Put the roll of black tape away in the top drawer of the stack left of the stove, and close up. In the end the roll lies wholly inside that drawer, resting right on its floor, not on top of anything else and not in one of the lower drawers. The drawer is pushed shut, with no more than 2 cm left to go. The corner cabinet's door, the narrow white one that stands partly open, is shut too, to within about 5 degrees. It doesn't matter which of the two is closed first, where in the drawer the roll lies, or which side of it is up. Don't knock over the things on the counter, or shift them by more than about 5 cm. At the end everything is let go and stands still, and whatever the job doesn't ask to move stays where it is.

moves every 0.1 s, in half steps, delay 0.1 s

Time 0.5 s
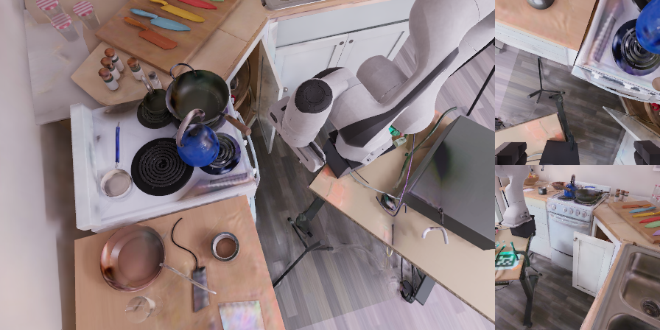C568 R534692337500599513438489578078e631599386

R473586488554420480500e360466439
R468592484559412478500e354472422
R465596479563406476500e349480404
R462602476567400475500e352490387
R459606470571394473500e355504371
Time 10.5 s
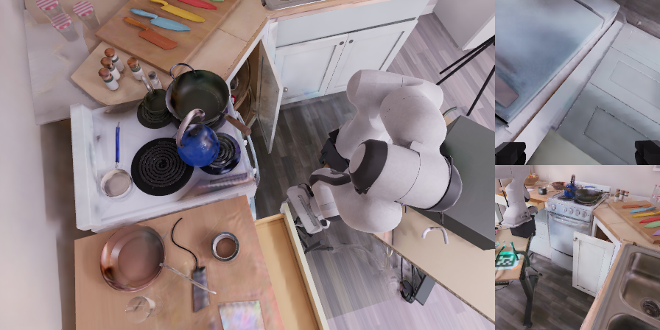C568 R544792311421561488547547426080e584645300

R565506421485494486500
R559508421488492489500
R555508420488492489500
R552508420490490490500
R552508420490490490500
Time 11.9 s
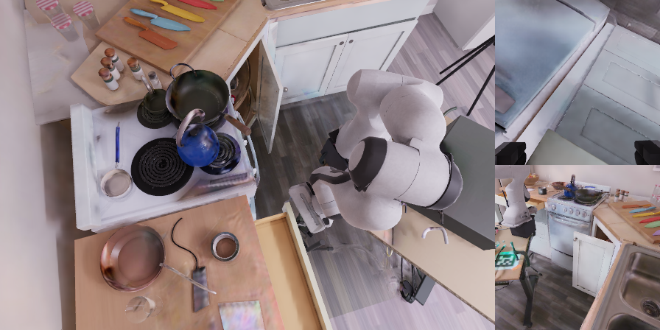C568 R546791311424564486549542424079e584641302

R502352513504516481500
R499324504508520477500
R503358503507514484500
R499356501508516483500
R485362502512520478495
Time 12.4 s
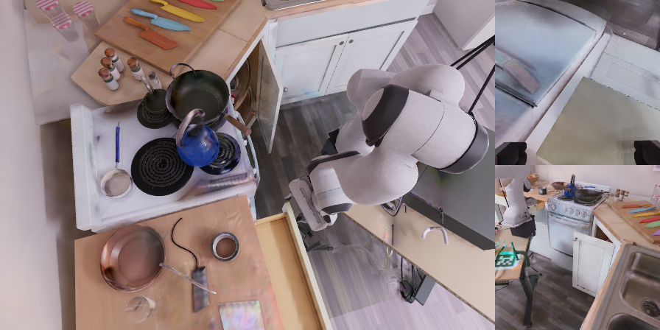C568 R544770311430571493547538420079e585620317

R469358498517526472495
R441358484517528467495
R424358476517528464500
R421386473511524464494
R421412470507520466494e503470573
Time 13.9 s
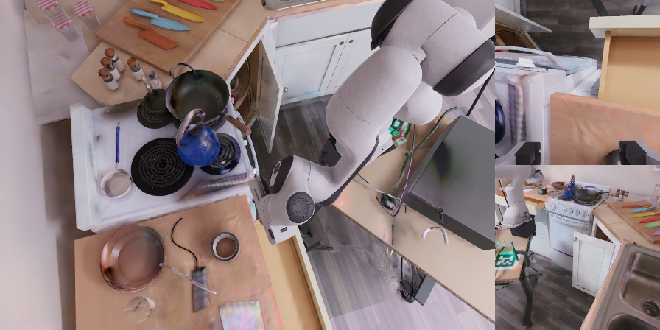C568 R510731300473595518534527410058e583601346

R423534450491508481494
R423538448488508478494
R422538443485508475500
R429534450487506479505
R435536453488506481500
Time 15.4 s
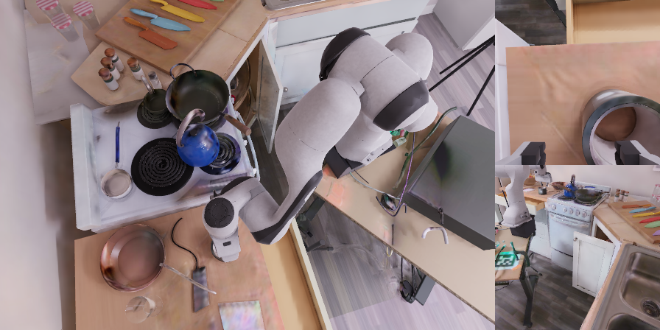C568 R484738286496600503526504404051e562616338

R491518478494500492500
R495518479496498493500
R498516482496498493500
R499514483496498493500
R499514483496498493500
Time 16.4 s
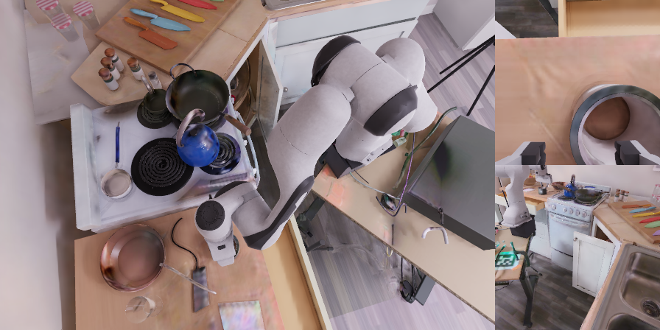C568 R482741283501600500527500404051e559619337

R501496501
R503496503
R503496503
R503496503
R503496503
R503496503
R503496503
R503496503
R503496503
R503496503
R503496503
R503496503
R503496503
R503498503
R503498503
R503500503
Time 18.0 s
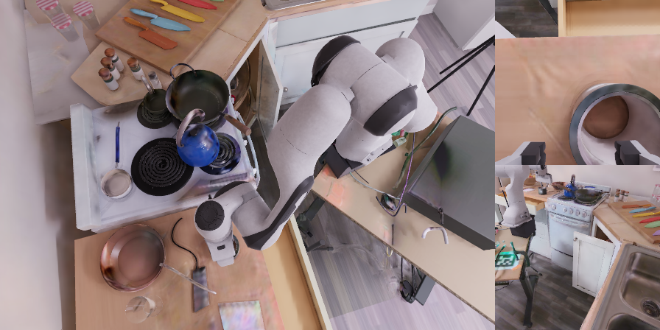C568 R482740283501600500527500404051e559619337

hold
hold
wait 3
R499512501
R500524503
R499544504
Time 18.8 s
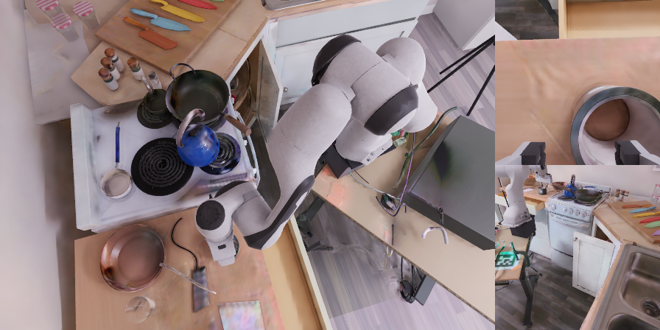C568 R482741284501600500527500404051e559619337

R496562502
R493568499
R488570495
R488554492
R487538491
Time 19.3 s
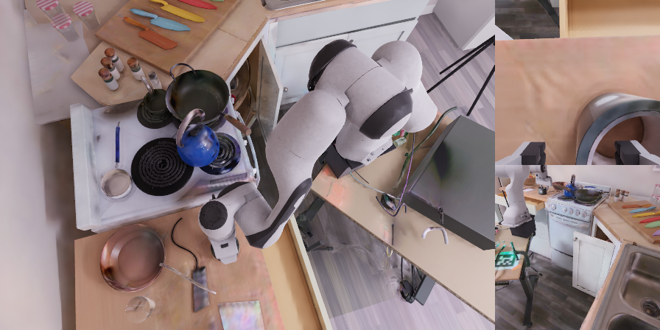C568 R484747285502600501527501404051e557621336

R484524488497500503494
R484516488497500503494
R484514488497500503487
R487516488497500503487
R488514489499500501487
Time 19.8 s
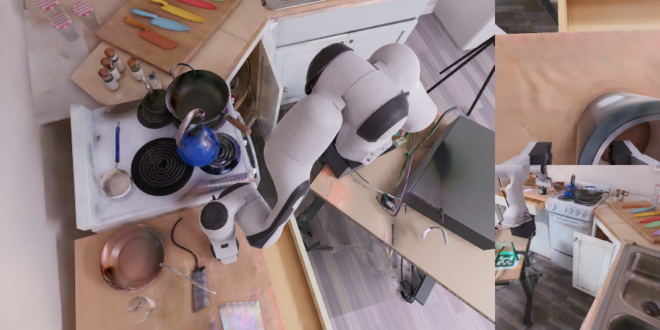C568 R483749285501600501526500404032e556622335

R493512493500500500487
R496506496500500500487
R499500499500500500490
R503498500500500500492
R504498501500500500495
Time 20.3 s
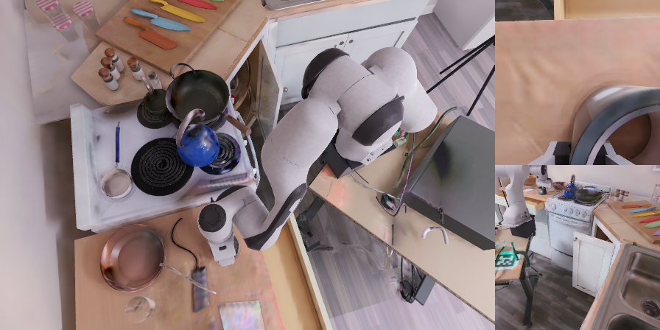C568 R482751284500600500526500404013e555624334

R504498501500500500495
R504482501500500500504
R504466501
R504438501
R503410503
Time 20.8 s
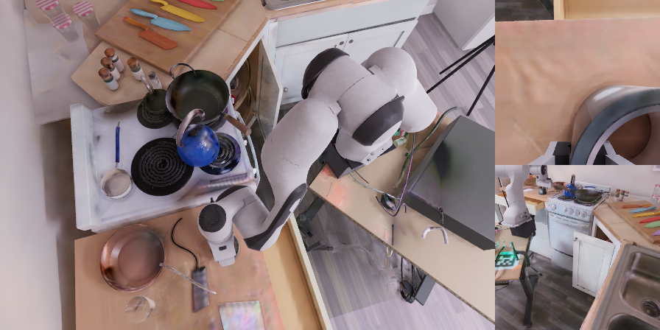C568 R482751283500600500527500404013e555624335

R506414505
R509428508
R512452511
R515472514
R515482514
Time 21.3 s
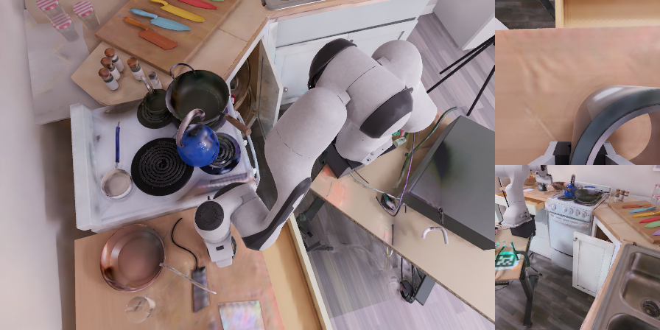C568 R480742282499600499527499404013e558620337

R513482512
R510482510
R506484505
R503490503
hold
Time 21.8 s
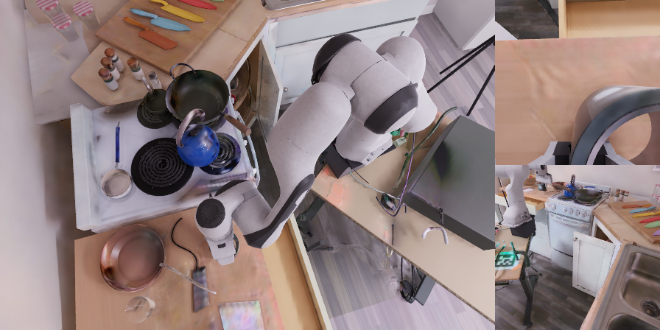C568 R482740284501600499526499404013e559618338

hold
R499506499
R496506499
R496506499
R496506499
R497506497
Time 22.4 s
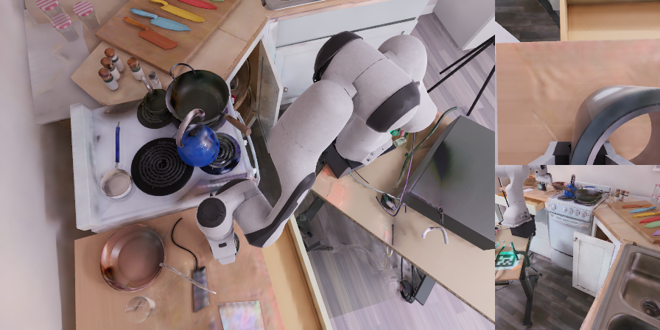C568 R483739284501600500527500404013e560618338

R497506497
R497506497
R497506497
R497504497
R496504496
R496502496
R496502496
R496500496
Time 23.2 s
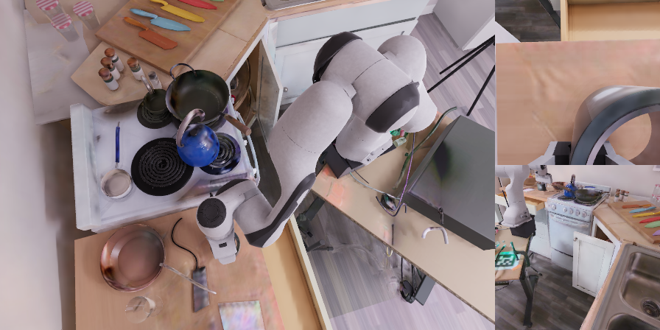C568 R483740284501600500527500404013e560618338

R496500496
R496500496
R497500497
hold
hold
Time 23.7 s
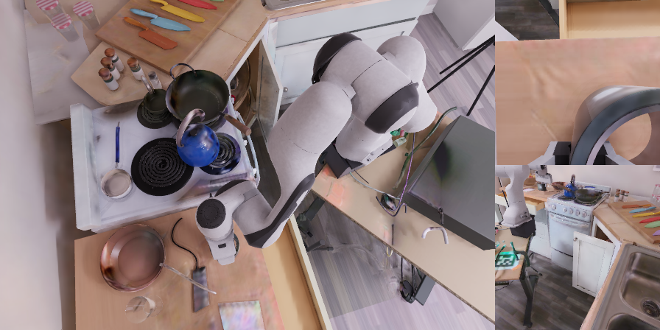C568 R482740284500600500526500404013e559618338

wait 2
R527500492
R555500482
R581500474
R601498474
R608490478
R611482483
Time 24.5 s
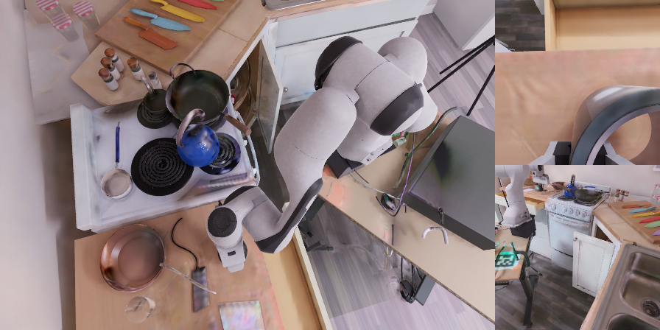C568 R491743278501600499526499404013e561618336

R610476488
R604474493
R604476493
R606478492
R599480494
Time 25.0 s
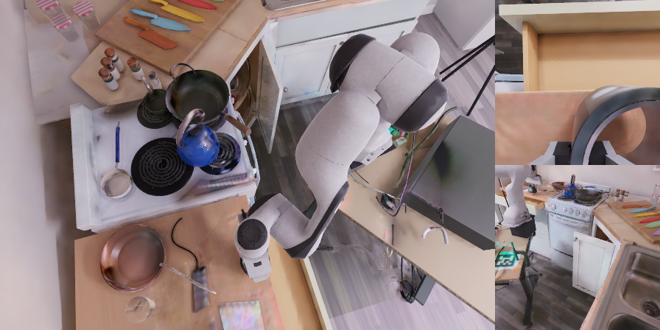C568 R508742272501600500526499404013e568614335

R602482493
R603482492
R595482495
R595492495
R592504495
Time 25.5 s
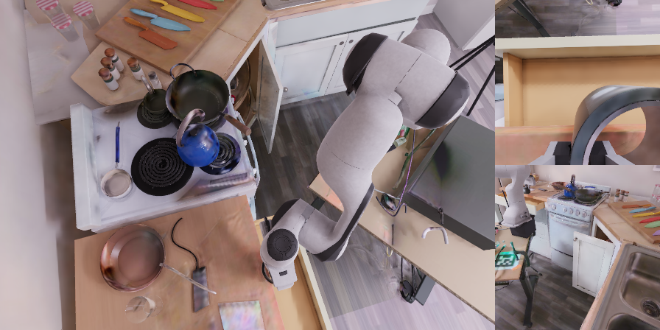C568 R524742266501600500527499404013e574611333

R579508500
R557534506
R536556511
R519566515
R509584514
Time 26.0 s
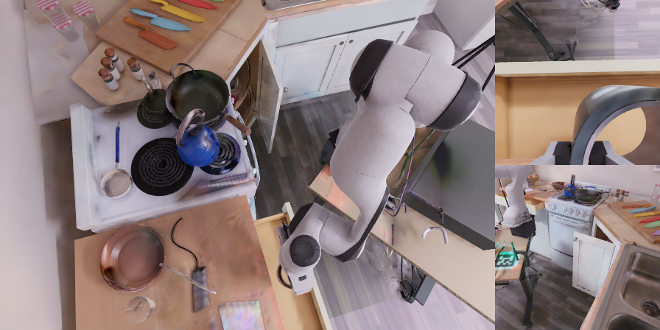C568 R536747264500600499527499404013e577612330

R503596511
R500588508
R496588504
R492580503
R490570502
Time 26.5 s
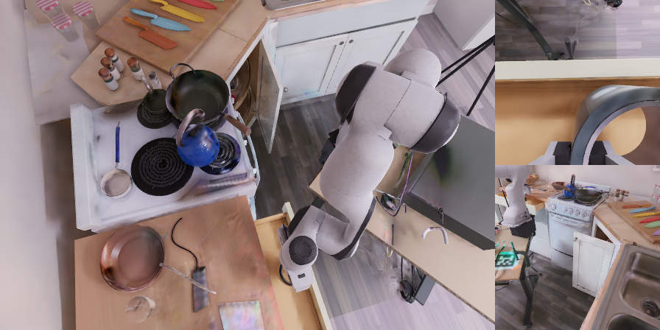C568 R538762265501600499527499404013e571620324

R489560503
R490540502
R490532502
R490526502
R490524505
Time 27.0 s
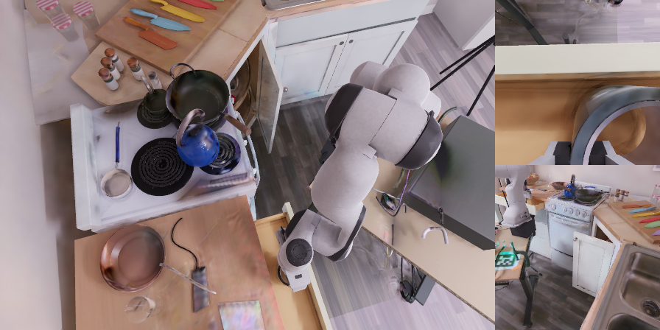C568 R538772265502600499526499404013e568627319

R492522506
R492522506
R492522506
R492518506
R492518506
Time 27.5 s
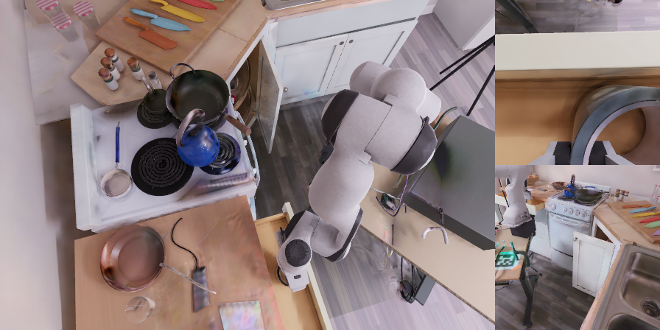C568 R538775265502600499526498404013e567630317

R493520507
R493520507
R493520507
R493520507
R493520507
R493520507
R493520507
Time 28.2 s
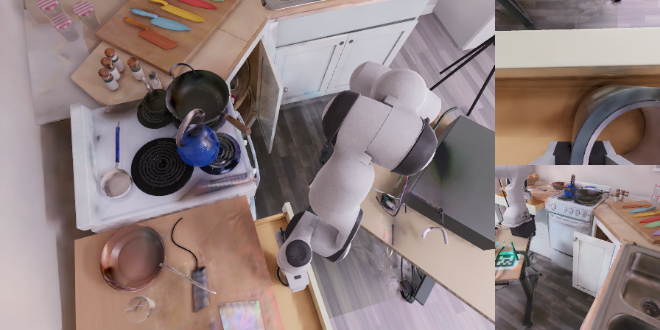C568 R538776264501600499526498404013e567630317

R495520509
R495520509
R495520509503500503526
R495520509503500503526
R495518509503500503519
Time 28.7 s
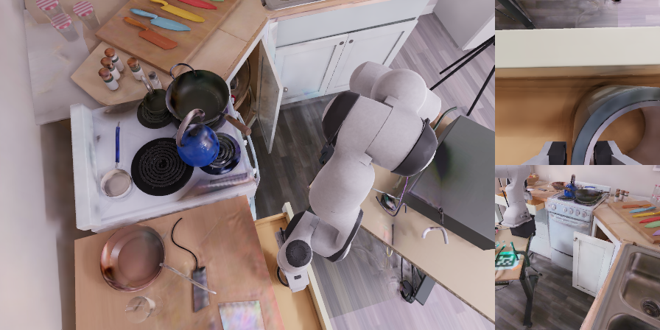C568 R537776265501600499526499404029e567630317

R496510504
R497498500
R499488499
R499486499
R500454503
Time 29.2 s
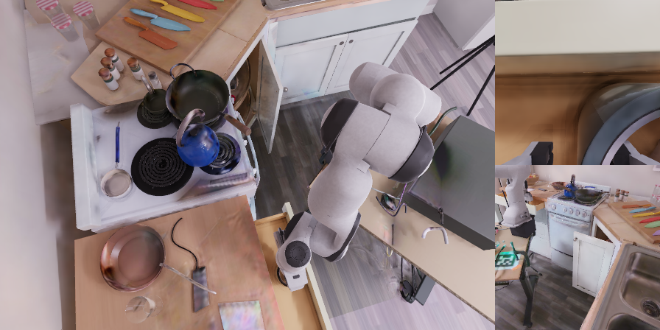C568 R537780265500600500527500404039e567632315

R502424504
R516382509
R532350519500500500500
R566374532496500502500
R595408542493500504500
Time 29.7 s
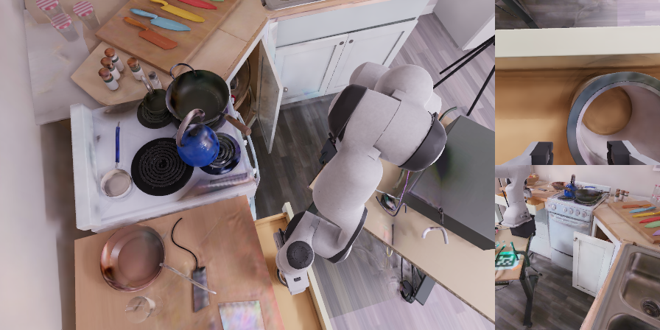C568 R536767263498600498526498404039e570626319

R616450548490500505500
R601478544493498504500
R594492543492498506500
R586494542490500507500
R588492541488500510500
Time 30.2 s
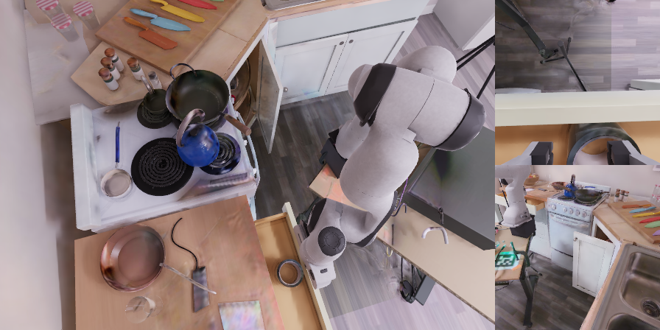C568 R553760266494599492527494404039e581616322

R575488537490500507500
R562512533492500517500
R548536528494502527500
R535550524495504531500
R519578518497504535500
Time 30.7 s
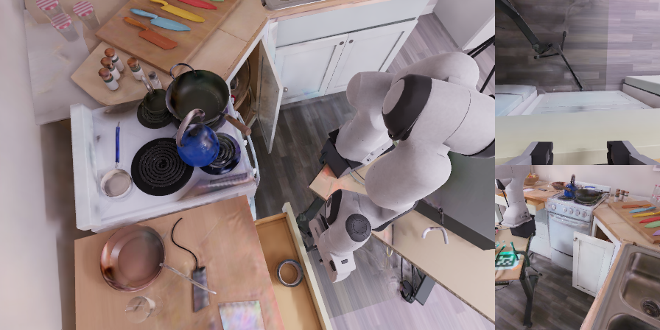C568 R565761270484598485528490404039e596618316

R499598510500504538500
R478604509501504540500
R465612503503504541500
R460614499503504544500
R465602497501504540500e630672460
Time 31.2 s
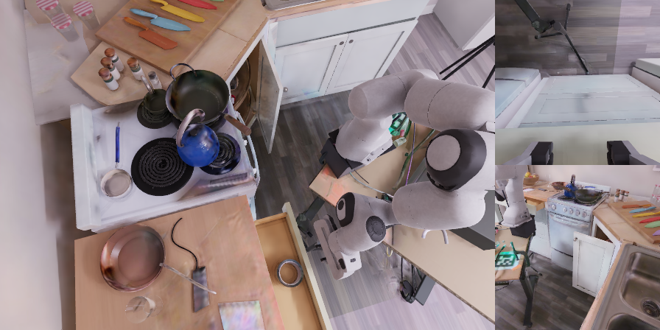C568 R567775271464592486528496404039e620635302

R463580496498502531500
R459560494498502523500
R455536496498502514500
R453518497497504509500
R456506500499504504500
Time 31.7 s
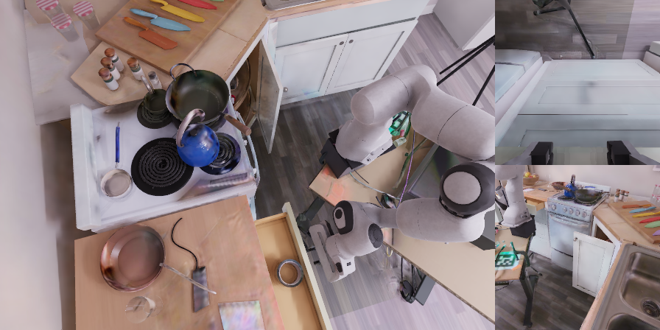C568 R563788270451586486529500404039e634656298

R462504503
R465506506
R465506506
R461508504
R453508503
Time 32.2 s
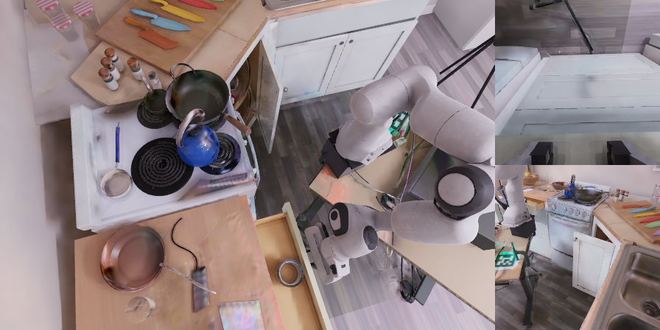C568 R559787268450585485526499404039e631657296

R436510498
R416510493
R395510487
R379510483
R371510481
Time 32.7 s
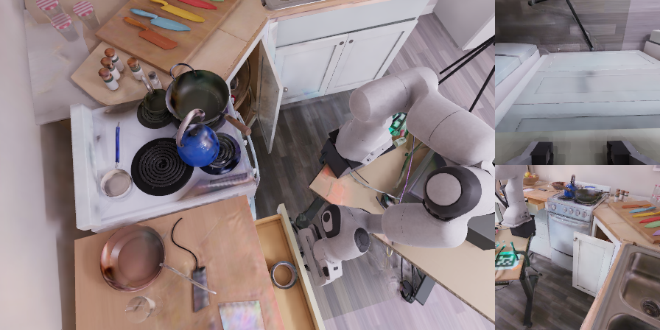C568 R551787266450586485527498404039e624657295

R368510478
R375510482
R388510486504500504500
R405510491504500504500
R432510497506500503500
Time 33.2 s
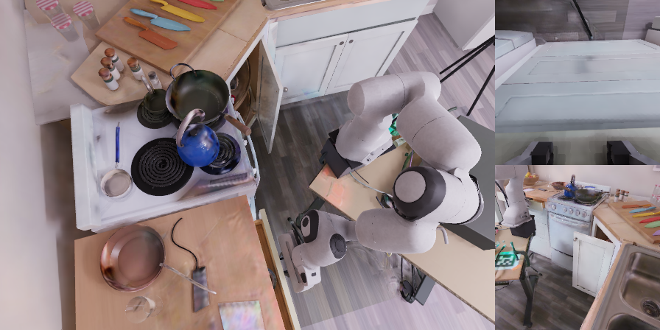C568 R533787261450585484527497404039e609659292

R443510499506500503500
R451510503507500501500
R456510503507498501500
R456510503507498501500e474514498
R456510503506498503500e474516498
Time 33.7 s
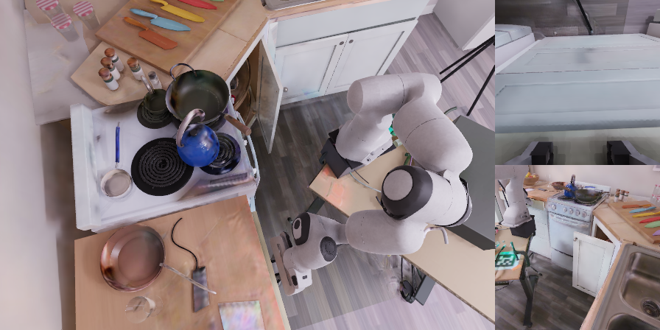C568 R526787259450585484527498404039e603660292

R461510504
R461510504
R462510506
R463510504
R465510506
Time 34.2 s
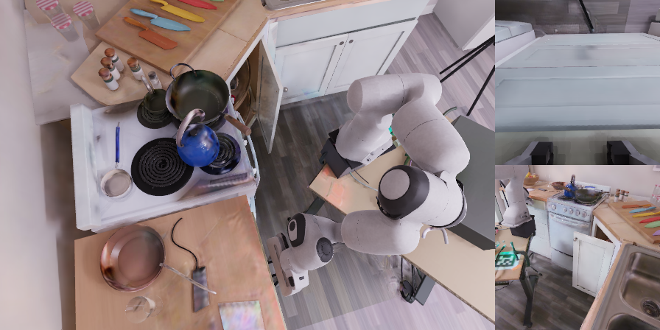C568 R523787258450585484528498404039e602660292

R465510506
R465510506
R466510507
R471510508
R473510508
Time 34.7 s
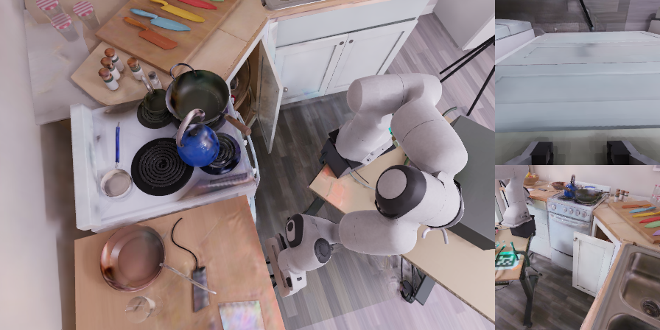C568 R522787258450585484527498404039e600661292

R475510509
R475510509506502500500
R478510509
R482510511
R489510512
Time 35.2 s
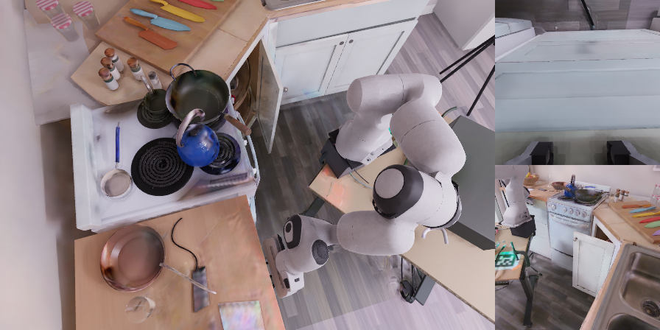C568 R519787257449585485527499404039e599661292

R498508511
R500500500500500500500
hold
R510500501
R510500501
R529492513504506493500
R549484527507512484500
R579472541512522473500
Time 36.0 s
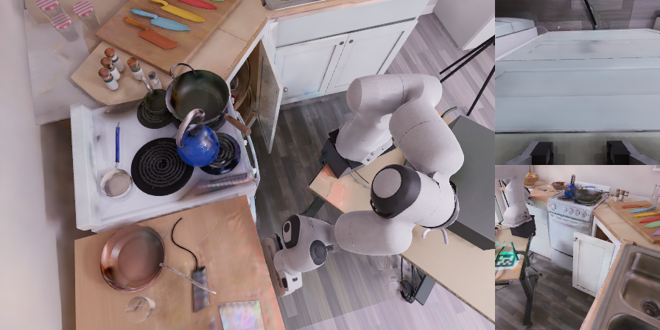C568 R518788259449585487526501403039e598660293

R611456551516528463500
R630436560517534456500
R640420567517538456500
R633410583514542458500
R624410599513546463500
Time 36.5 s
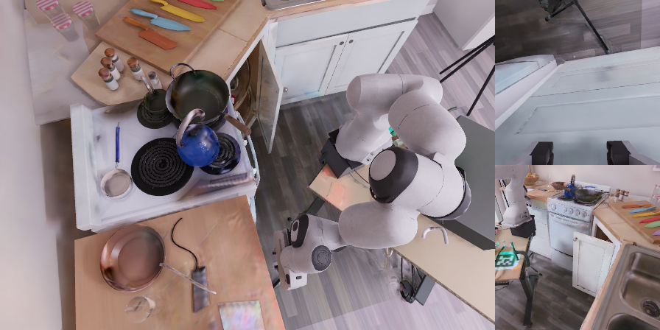C568 R530786268465593506510510401039e594646297

R606412621507552471500
R590416635505556480500
R572420649500560489500
R559422656498560493500e500392588
R550422661497560497500e500400588
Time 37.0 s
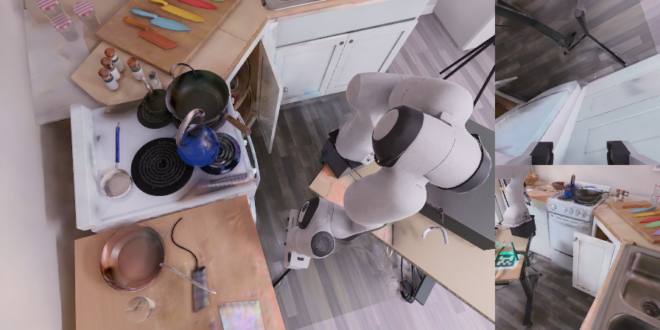C568 R540775289480596520481517403039e590628308

R543422660494560500500
R540426654492560500500
R539432649490558502500
R539444646489558503500
R536452643489560503500
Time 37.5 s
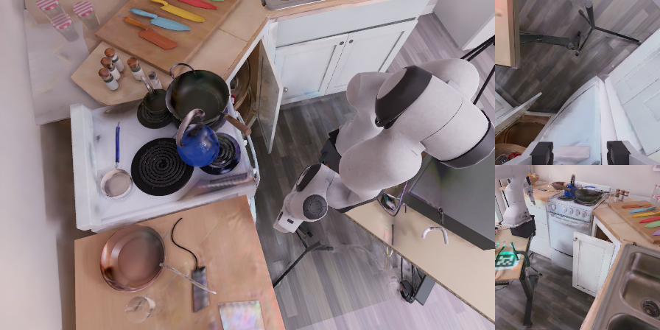C568 R539766318487595528448517416039e588617319

R533462637489560503500
R529470633487560502500
R525476629486560503500
R520480628487562505500
R517482625487562505500
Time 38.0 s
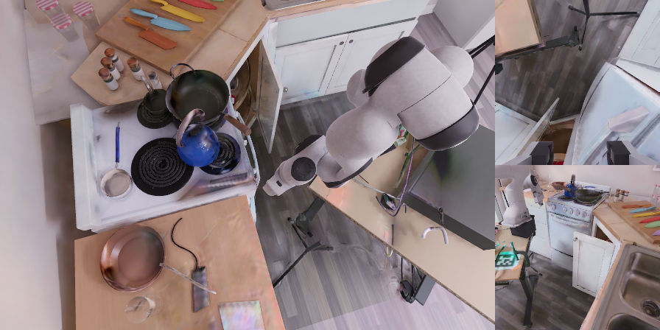C568 R537762346494595529422514439039e580612328

R519484621489562506500
R518486615488562508500
R520486614488562508500
R524488610489560509500
R529490604489560509500
